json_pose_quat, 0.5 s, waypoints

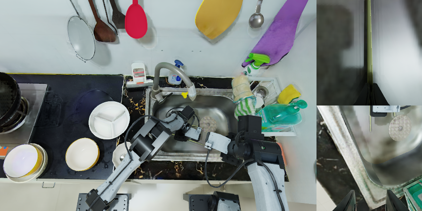R 203 -256 327, 23 -4 -97, 92 -31 23, 31. L 324 -152 21, -18 -35 -92, -95 32 6, 5. Camera 63 14 1003, 43 -1 -90, 1 -100 1
{"right": {"position": [0.203, -0.256, 0.327], "rotation": [0.083, 0.805, 0.581, 0.084], "gripper": 0.031}, "left": {"position": [0.324, -0.152, 0.021], "rotation": [0.181, 0.576, -0.792, 0.091], "gripper": 0.005}}

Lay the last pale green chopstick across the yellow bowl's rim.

{"right": {"rotation": [0.083, 0.805, 0.582, 0.085], "gripper": 0.032}, "left": {"position": [0.335, -0.164, 0.054], "rotation": [0.181, 0.570, -0.792, 0.120], "gripper": 0.000}}
